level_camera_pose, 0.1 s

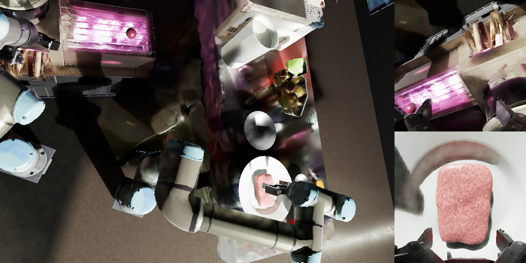R 706 795 -20, -2 98 21, -100 0 -9, 88. L -162 857 454, 16 87 46, -94 0 33, 87. Camera 1276, 41 89 19, 91 -42 0
R677699245498598521400500491088 L459714364516587546406500533087

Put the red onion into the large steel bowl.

R675698250497598520400499490088 L459714364516587546406500533088
